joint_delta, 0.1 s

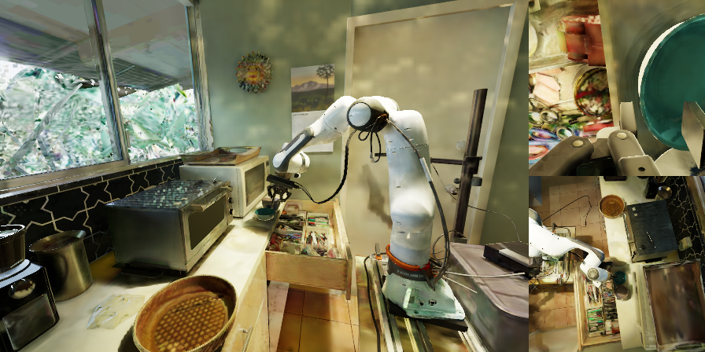R joints -17 9 -11 -123 17 146 49, 557 -276 92, 27 0 -96, 96 1 27, 34. Camera 202 768 495, 36 -91 -21, -93 -36 -4

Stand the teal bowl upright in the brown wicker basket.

R500501500500501499500501
